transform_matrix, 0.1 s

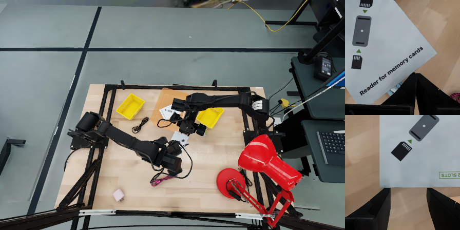R 20 -43 100, -39 17 -91, 41 91 0, 32. L -104 14 99, 22 -42 -88, -88 -47 0, 0. Camera -262 14 928, 42 1 -91, 2 -100 0
right matrix: -0.825 0.413 -0.387 0.020 0.374 0.911 0.174 -0.043 0.424 -0.001 -0.906 0.100; gripper: 0.032
left matrix: 0.418 -0.881 0.220 -0.104 -0.776 -0.472 -0.418 0.014 0.472 0.004 -0.881 0.099; gripper: 0.000

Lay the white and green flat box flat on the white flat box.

right matrix: -0.806 0.447 -0.388 0.027 0.402 0.895 0.196 -0.041 0.434 0.002 -0.901 0.105
left matrix: 0.411 -0.884 0.225 -0.086 -0.777 -0.468 -0.421 0.017 0.477 -0.002 -0.879 0.103
